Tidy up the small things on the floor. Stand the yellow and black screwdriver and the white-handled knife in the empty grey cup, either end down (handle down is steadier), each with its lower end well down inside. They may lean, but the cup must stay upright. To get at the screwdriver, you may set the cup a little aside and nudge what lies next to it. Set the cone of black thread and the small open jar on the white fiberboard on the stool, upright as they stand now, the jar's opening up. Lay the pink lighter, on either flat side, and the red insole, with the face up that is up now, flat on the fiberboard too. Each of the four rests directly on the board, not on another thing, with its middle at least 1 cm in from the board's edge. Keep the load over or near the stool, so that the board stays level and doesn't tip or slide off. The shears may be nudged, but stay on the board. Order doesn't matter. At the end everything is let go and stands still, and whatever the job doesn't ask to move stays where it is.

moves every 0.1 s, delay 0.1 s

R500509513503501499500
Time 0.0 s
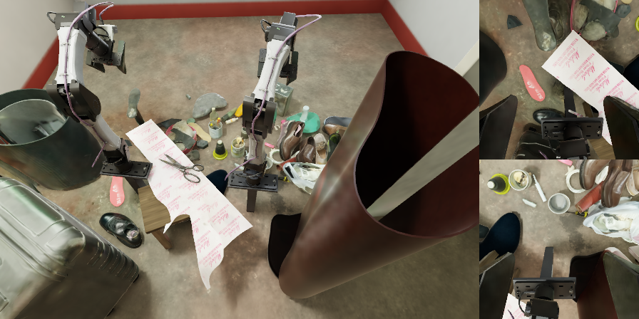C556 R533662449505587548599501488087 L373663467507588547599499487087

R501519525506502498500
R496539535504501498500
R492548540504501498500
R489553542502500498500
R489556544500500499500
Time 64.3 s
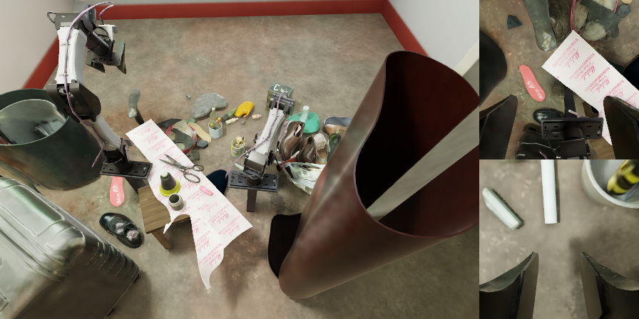C556 R520795437476577559596509527040 L373663467507588547599499487087

R500516526503501498500
R504506519503503499500
R503500507501503500500
R501500504
R501500504
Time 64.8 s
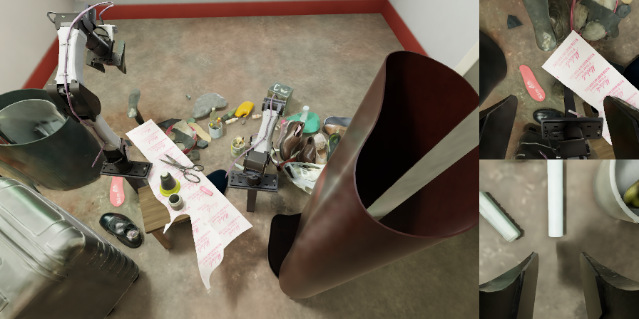C556 R518801441477577559595506530040 L373663467507588547599499487087

R501500503
R501500503
R501500503
R501500503
R500500502
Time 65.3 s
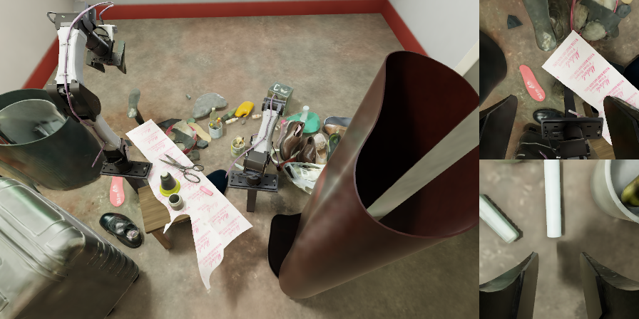C556 R519801441478577560596506527040 L373663467507588547599499487087

R500500502
hold
hold
hold
hold
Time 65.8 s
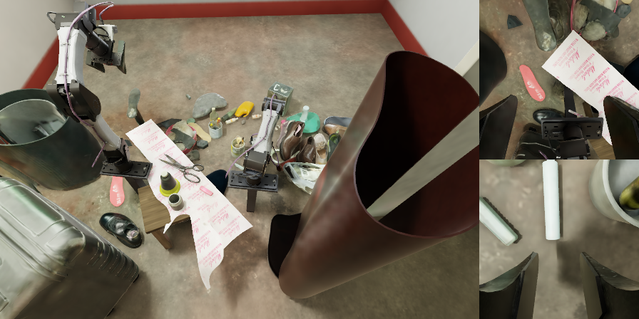C556 R519801442478577560596506527040 L373663467507588547599499487087

R499502501
R498505503
R498507503
R498508502498501500500
R498509500
R497509500497501500500
R497510496496501501500
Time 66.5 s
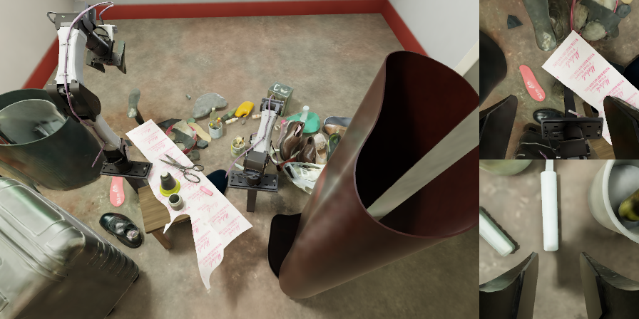C556 R518803445479576561596504528040 L373663467507588547599499487087

R496511495496501501500
R496512493495501501500
R495512491494501501500
R495512492494500501500
R495513491493501502500
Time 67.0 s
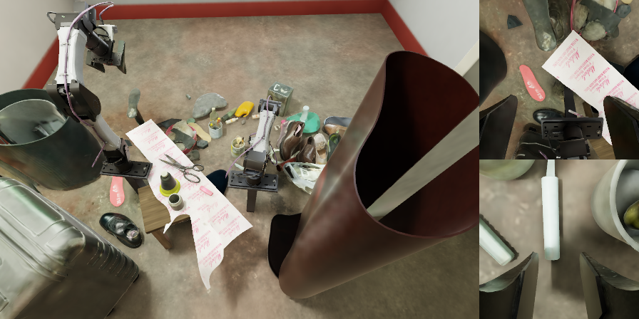C556 R517805447479576561596504528040 L373663467507588547599499487087

R495514489493501502500
R495514489493501502500
R495514490493501501500
R496513492494500501500
R496512492494500501500
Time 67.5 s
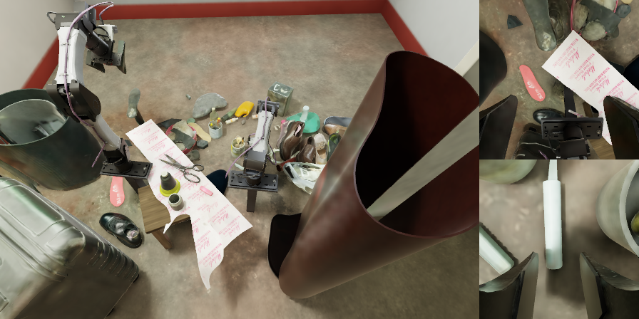C556 R516808448479577561596504528040 L373663467507588547599499487087

R497513492494501501500
R496513491494501501500
R496513492494501501500
R497512491494500501500
R497512491494500501500
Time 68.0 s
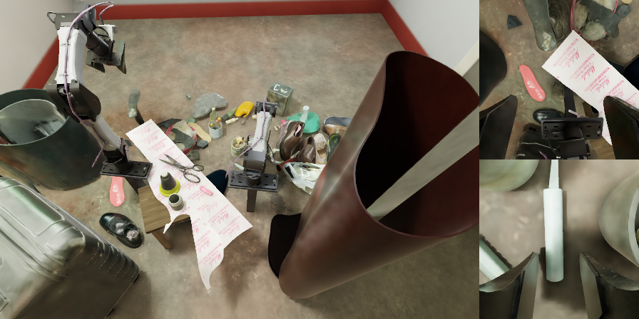C556 R515810450479577560596504528040 L373663467507588547599499487087

R498512490495500501500
R498513489495500501500
R498513489495501501500
R500500500500500500500
R500500500
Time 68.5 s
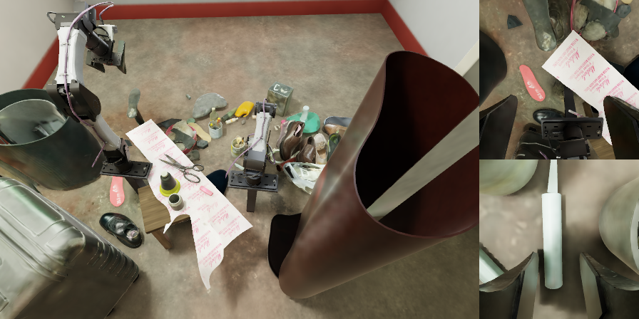C556 R515812451479576561596504529040 L373663467507588547599499487087

hold
hold
R500501499499500500460
R500501499499500500460
R500501499499500500479
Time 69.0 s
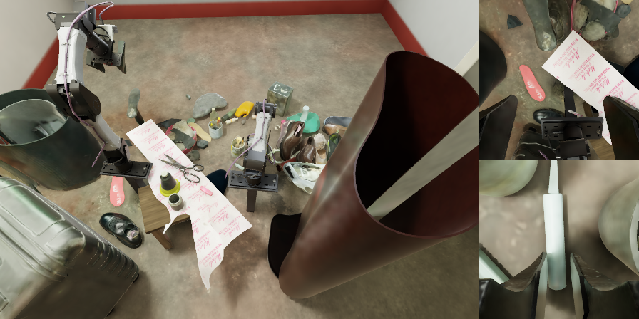C556 R515812451479576561596504529019 L373663467507588547599499487087

R499501499499500500485
R499501498499500500485
R500501498499500500485
R501485496500500500490
R502470495501500500490
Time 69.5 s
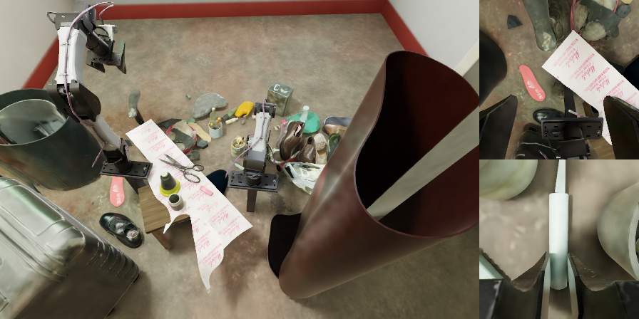C556 R515812452479576562596503529016 L373663467507588547599499487087

R506470480491506501490
R510475473483511502490
R512484475479513502490
R512491472477514502490
R507493474477512502490
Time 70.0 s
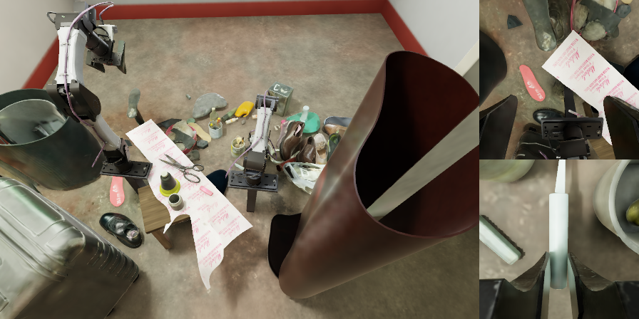C556 R517803447481582554597507523016 L373663467507588547599499487087

R504492477477510501490
R502489482479507500490
R499485487480505500490
R497482487481502499490
R494479485481500498490
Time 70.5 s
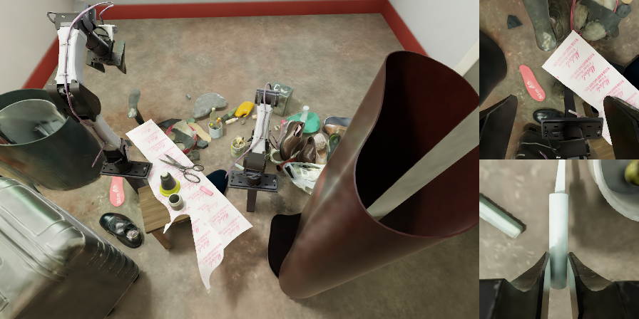C556 R518800441486592535599512510016 L373663467507588547599499487087

R495476484481498496490
R496474483480496495490
R501471489482493492490
R506467494484491489490
R511464499485489487490
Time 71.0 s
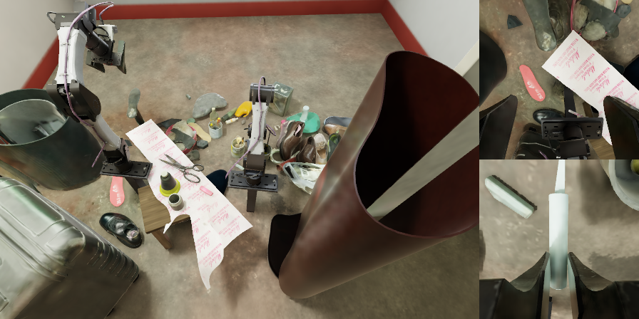C556 R516790442489598517599508513016 L373663467507588547599499487087

R515463502485487485490
R515465504484487484490
R513466503482487484490
R509468500480486484490
R508468499478486483490
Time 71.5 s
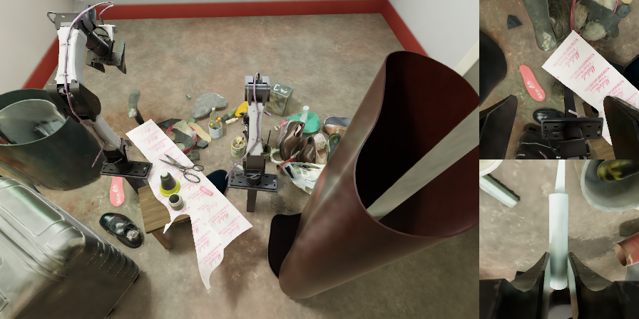C556 R519781449502600507597496525016 L373663467507588547599499487087

R507470498477485483490
R508474495475485483490
R508480494475486484490
R509482494475487485490
R509483503482491489490
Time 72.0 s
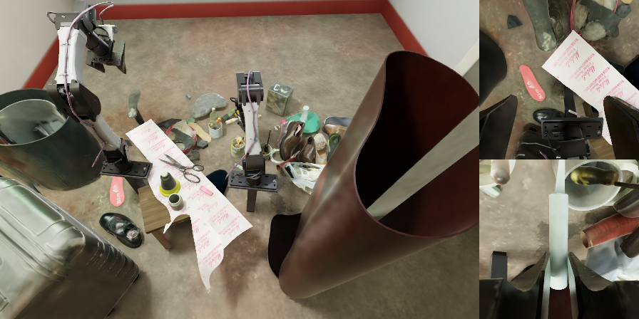C556 R517771461521598494589484543016 L373663467507588547599499487087

R509484511488494493490
R510488503491496495490
R510493492490497496490
R509497482489497496490
R509499482490497497490
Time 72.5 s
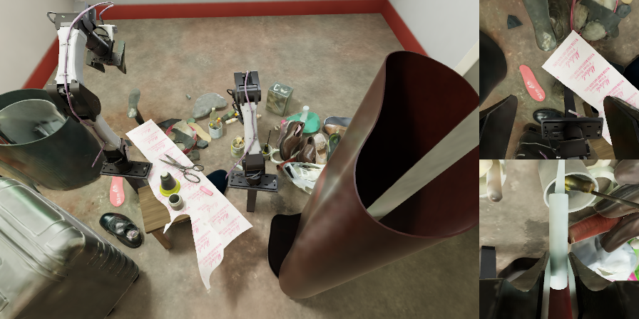C556 R517767469526596491586481548016 L373663467507588547599499487087

R508499485491498497490
R508499486492498497490
R506500487493498497490
R505499491495499498490
R503498496497499499490
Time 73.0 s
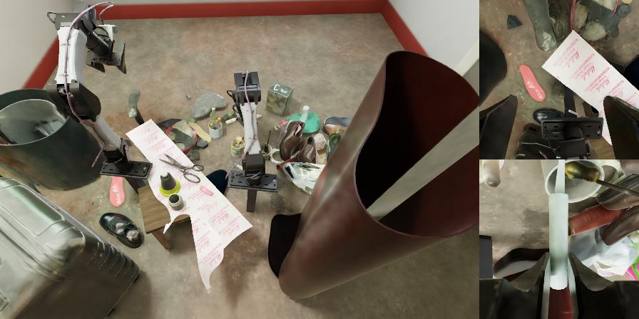C556 R518767466527595486585483550016 L373663467507588547599499487087

R501499498
hold
hold
hold
R513499486494506498490
R526498472488512496490
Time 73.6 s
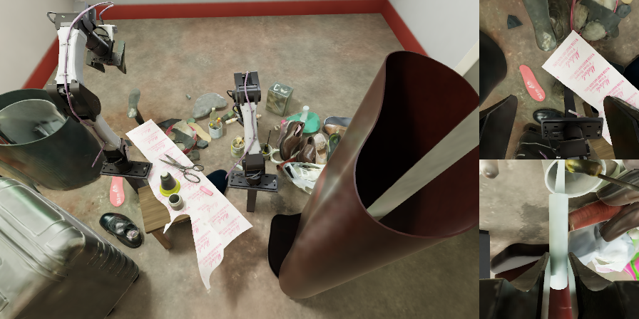C556 R519767464529594483584484552016 L373663467507588547599499488087

R534499468486515495490
R537500470487516494490
R526510481492513495490
R516520491496509497490
R506531503501505498490
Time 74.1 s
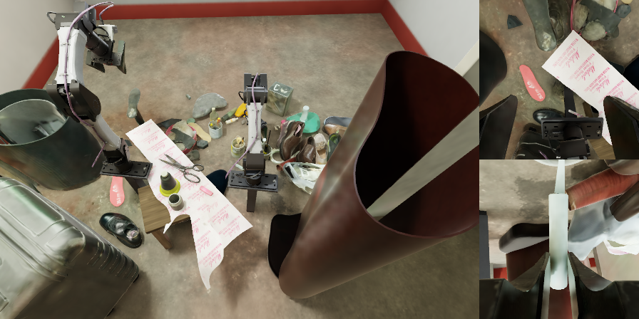C556 R531769456529590466590486540016 L373663467507588547599499488087

R501537513506503499490
R499537517507503499490
R498536519508503499490
R498534518507502499490
R497533514506502499490
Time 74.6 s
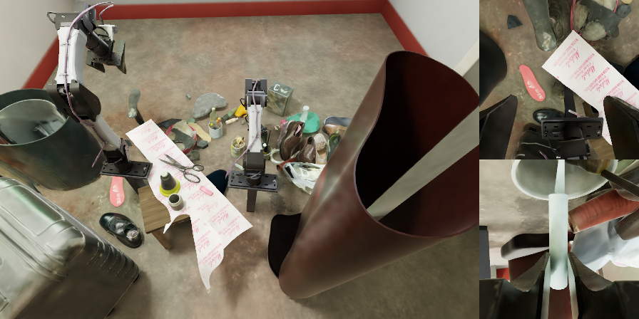C556 R532780457529589464591486539016 L373663467507588547599499488087

R497528511505502499490
R497524510505502499490
R495512504502500501490
R493503498499498502490
R493499498
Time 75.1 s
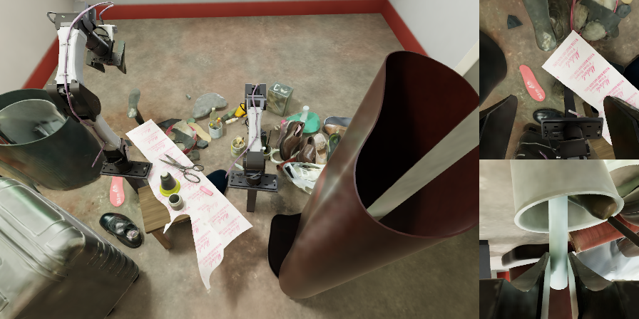C556 R532790458529589464591486539016 L373663467507588547599499488087

R494500498
R494500498
R494500498
R494500498
R494500498
R495500498
R496500498
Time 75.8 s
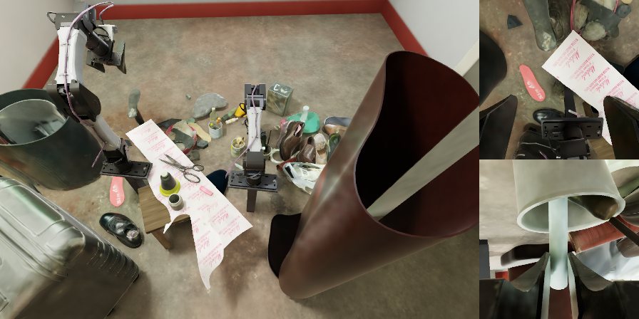C556 R531790458529589464590486540016 L373663467507588547599499488087

R497500497
R498499497
R499499498
hold
R500498502
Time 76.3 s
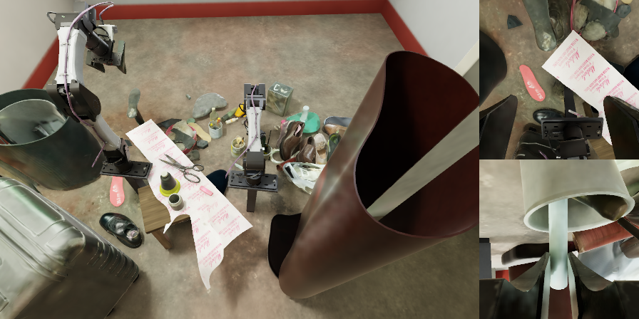C556 R531790457528589463591488541016 L373663467507588547599499488087

R500498502
R500498502
R500498502
R500498502
R500498502
R500499502
R500498503
R501499503
R500499502
R500498503
R500499502
R500499502
R500499502501500500522
R500499502501500500522
R500499502501500500519
R501499502
hold
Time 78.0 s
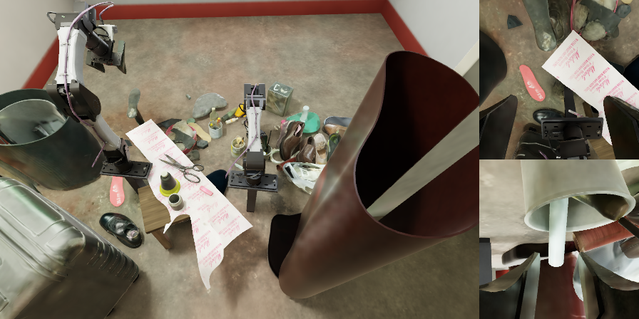C556 R531790457528589463591488540037 L373663467507588547599499488087

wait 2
R489482513501500502500
R478463525502500504500
R484459532512498512500
R493462534521496518500
R504470520525497520500
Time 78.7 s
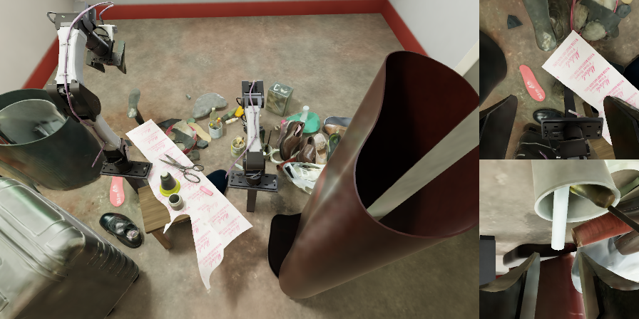C556 R526781463524592470590491542037 L373663467507588547599499488087

R511483514527497519500
R510494511528498517500
R505498513529497515500
R501497519531496514500
R500495523532496514500
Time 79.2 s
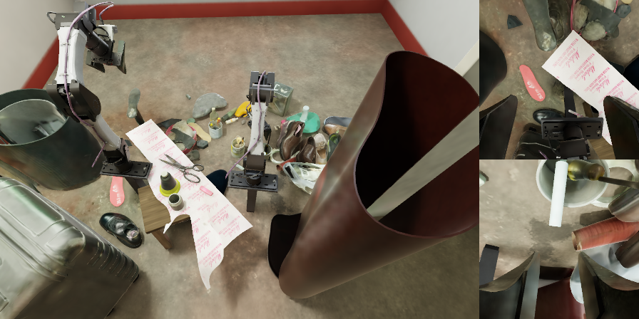C556 R529772460506600492591498541037 L373663467507588547599499488087

R501494525533497514500
R502493524534497514500
R503491522534497514500
R503489521534496514500
R504486519533496513500
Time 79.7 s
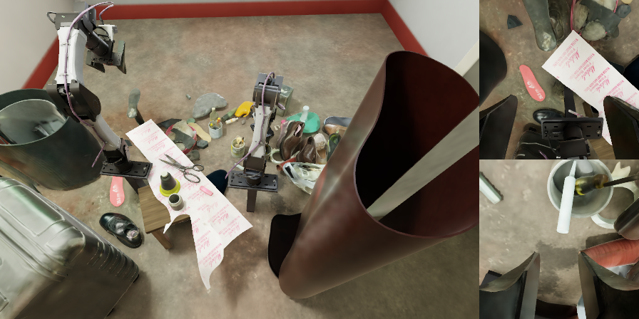C556 R529770455487596523591503541037 L373663467507588547599499488087

R504484515532496512500
R506483507525498508500
R508483502519501506500
R507486509515500503500
R506490515512499501500
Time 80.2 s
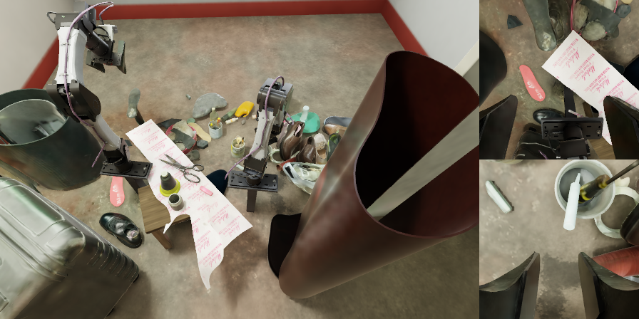C556 R530766449476587543592506539037 L373663467507588547599499488087

R504494518510498500500
R503495517509498500500
R503496515508499500500
R503496515508499500500
R503497512506499500500
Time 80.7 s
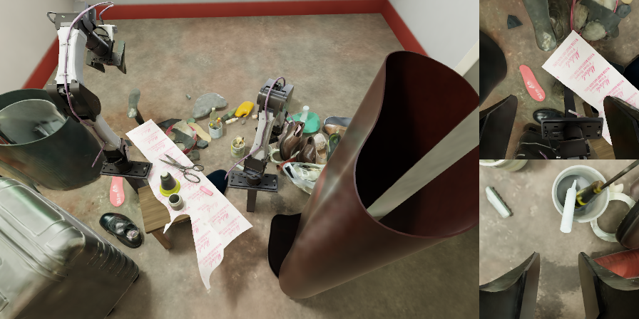C556 R531765450476585546591504540037 L373663467507588547599499488087

R503498508504500500500
R502500505
R501501503
hold
R500502499
